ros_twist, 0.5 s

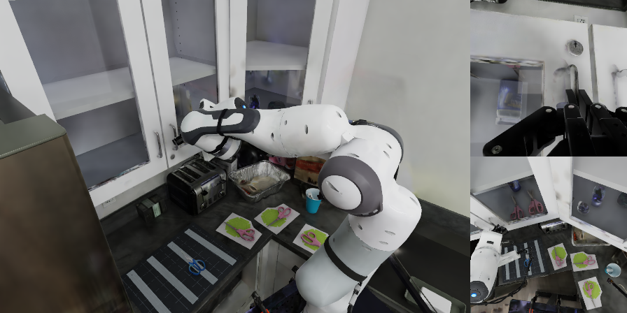R 637 165 579, 75 35 -57, -42 91 0, 9. Camera -211 460 1067, 71 -46 -54, -55 -84 0

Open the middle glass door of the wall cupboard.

twist: {linear: {x: -0.114, y: -0.054, z: 0.000}, angular: {x: 0.01, y: 0.00, z: 0.19}}
gripper: {position: 0.000}
